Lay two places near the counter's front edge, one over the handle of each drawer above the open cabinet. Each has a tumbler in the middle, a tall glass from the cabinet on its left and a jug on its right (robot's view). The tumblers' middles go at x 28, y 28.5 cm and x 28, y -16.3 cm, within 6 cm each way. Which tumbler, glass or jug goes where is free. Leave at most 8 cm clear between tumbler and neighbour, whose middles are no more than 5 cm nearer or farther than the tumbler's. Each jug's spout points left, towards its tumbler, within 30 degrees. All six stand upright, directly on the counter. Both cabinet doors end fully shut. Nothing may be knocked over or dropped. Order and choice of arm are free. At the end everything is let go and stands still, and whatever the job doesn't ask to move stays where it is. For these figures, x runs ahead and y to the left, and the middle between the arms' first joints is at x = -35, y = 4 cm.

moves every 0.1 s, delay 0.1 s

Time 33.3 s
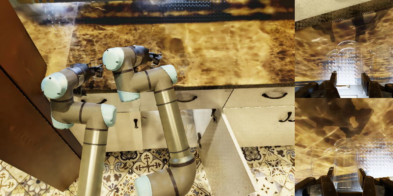C558 R508694427547560565419500559048 L440694409521560577403500526048

R511497511500491500490 L502500502500493500490
R510497511500492500490 L504500504500486500490
R511497511500492500490 L507500505500480500490
R511497511500492500490 L506500505500480500490
R512497511500491500490 L507501505500480500490
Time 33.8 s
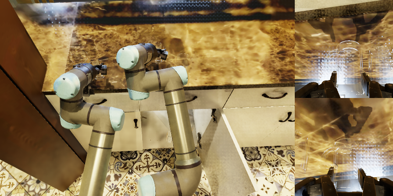C558 R512693432538560571412500547048 L442694411507560579400500508048

R512498510500491500490 L506501504500480500490
R512497510501491500490 L507500504500480500490
R512497510501491500490 L506499505500480500490
R513497510500491500490 L507500505500481500490
R513497509500491500490 L506500505500481500490
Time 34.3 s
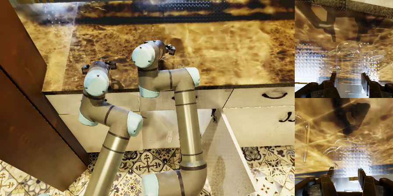C558 R517692437527559576406500534048 L444694413481560577403500477048

R514497508500491500490 L507500505500481500490
R514496507500491500490 L506499505500480500490
R514497507500491500490 L507500504500480500490
R514497506500490500490 L507500504500480500490
R515497505501490500490 L507500505500480500490
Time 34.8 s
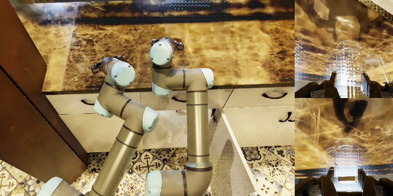C558 R523691441516560579402500520048 L447694415459561568415500448048

R516497503500491500490 L507500505500480500490
R513497502500493500490 L505502503500486500490
R510497501500495500490 L503504502500492500490
R510497500500494500490 L501508501
R513497499500492500490 L501511501
